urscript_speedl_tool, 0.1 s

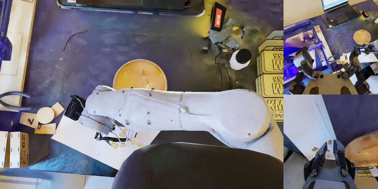R -90 977 109, 0 100 0, 40 0 92, 19. L -385 680 215, 38 56 74, 88 2 -48, 120. Camera 991, 0 98 19, 100 0 0

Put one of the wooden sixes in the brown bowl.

speedl(in_tool([0.006, 0.002, -0.021, 0.00, 0.00, 0.00]), a=5) # right
rq_move(255) # right
speedl(in_tool([0.000, 0.000, 0.000, 0.00, 0.00, 0.00]), a=5) # left
rq_move(0) # left
